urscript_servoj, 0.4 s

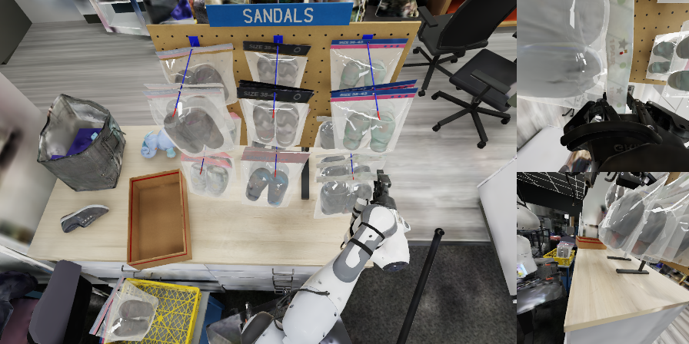R joints -60 -17 -1 -124 93 147 -16, 373 -528 464, 87 -44 -23, 22 -8 97, 46. Camera 10 -1 1447, 48 -12 -87, -35 -94 -6
servoj([-1.0526, -0.2884, -0.0099, -2.1714, 1.6226, 2.5738, -0.2784])
rq_move(120)

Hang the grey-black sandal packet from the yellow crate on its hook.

servoj([-1.0263, -0.2120, 0.0000, -2.1065, 1.6576, 2.6063, -0.3027])
rq_move(236)
